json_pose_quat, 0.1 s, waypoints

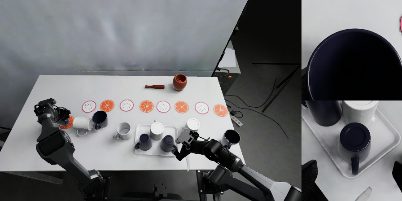R 161 -133 147, 38 43 -82, 73 -68 -1, 100. L 362 550 101, 40 14 -91, 33 -94 0, 83. Camera -94 26 952, 55 -2 -84, -4 -100 0
{"right": {"position": [0.161, -0.133, 0.147], "rotation": [0.126, -0.874, -0.381, -0.275], "gripper": 0.100}, "left": {"position": [0.362, 0.550, 0.101], "rotation": [0.035, -0.962, -0.166, -0.215], "gripper": 0.083}}

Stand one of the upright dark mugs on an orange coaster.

{"right": {"position": [0.168, -0.124, 0.143], "rotation": [0.125, -0.872, -0.384, -0.276]}, "left": {"position": [0.378, 0.557, 0.106], "rotation": [0.040, -0.957, -0.160, -0.237], "gripper": 0.042}}
